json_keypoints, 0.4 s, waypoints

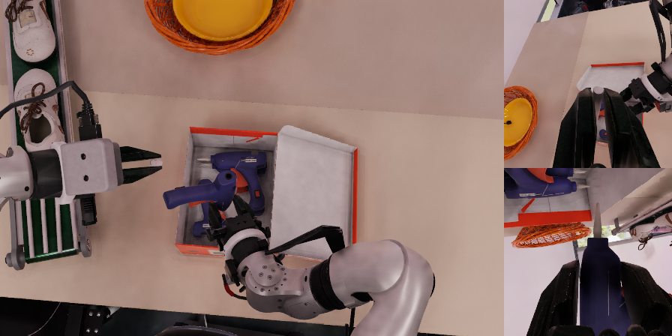R 297 44 160, 73 48 -49, -44 88 20, 30. L 266 109 406, 39 -77 -50, -91 -25 -33, 6. Camera 78 -32 1002, 32 5 -95, 14 -99 0
{"right": {"points": [209.3, -12.7, 218.1, 308.0, 22.5, 154.7, 286.4, 66.2, 164.8]}, "left": {"points": [219.0, 201.6, 465.6, 254.3, 105.5, 401.7, 277.9, 112.0, 410.3]}}

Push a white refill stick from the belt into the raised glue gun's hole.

{"right": {"points": [192.8, 14.5, 220.0, 290.9, 59.5, 166.7, 281.3, 77.0, 167.5]}, "left": {"points": [220.3, 200.4, 454.5, 254.5, 97.9, 401.5, 272.9, 103.0, 407.2]}}
